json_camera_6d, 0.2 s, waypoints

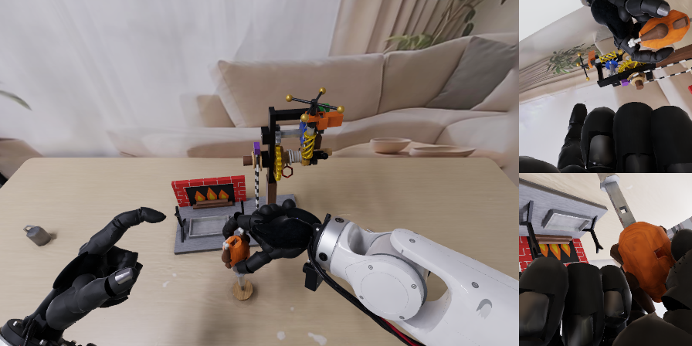R -38 138 476, -80 58 15, 36 67 -65, 40, tips -20 -121 204, 1 -176 207, -4 -123 119, -5 -129 104, 21 -117 97. L -129 101 331, 90 -35 -26, 1 -58 82, 67, tips -42 116 206, -17 195 203, -4 127 108, 4 136 94, 15 128 80. Camera 622, -1 -70 -72
{"right": {"position": [-0.038, 0.138, 0.476], "rotation": [0.478, 0.471, 0.741, 0.356, 0.668, -0.654], "gripper": 0.040, "thumb": [-0.020, -0.121, 0.204], "index": [0.001, -0.176, 0.207], "middle": [-0.004, -0.123, 0.119], "ring": [-0.005, -0.129, 0.104], "little": [0.021, -0.117, 0.097]}, "left": {"position": [-0.129, 0.101, 0.331], "rotation": [0.439, 0.735, 0.516, 0.011, -0.579, 0.815], "gripper": 0.067, "thumb": [-0.042, 0.116, 0.206], "index": [-0.017, 0.195, 0.203], "middle": [-0.004, 0.127, 0.108], "ring": [0.004, 0.136, 0.094], "little": [0.015, 0.128, 0.080]}}

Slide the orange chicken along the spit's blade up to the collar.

{"right": {"position": [-0.038, 0.146, 0.482], "rotation": [0.489, 0.465, 0.738, 0.350, 0.671, -0.654], "gripper": 0.000, "thumb": [-0.021, -0.122, 0.204], "index": [0.001, -0.177, 0.208], "middle": [-0.004, -0.123, 0.119], "ring": [-0.005, -0.129, 0.104], "little": [0.021, -0.117, 0.096]}, "left": {"position": [-0.129, 0.100, 0.331], "rotation": [0.445, 0.734, 0.514, 0.008, -0.577, 0.817], "gripper": 0.070, "thumb": [-0.041, 0.116, 0.206], "index": [-0.016, 0.195, 0.203], "middle": [-0.004, 0.127, 0.108], "ring": [0.004, 0.136, 0.094], "little": [0.015, 0.128, 0.080]}}
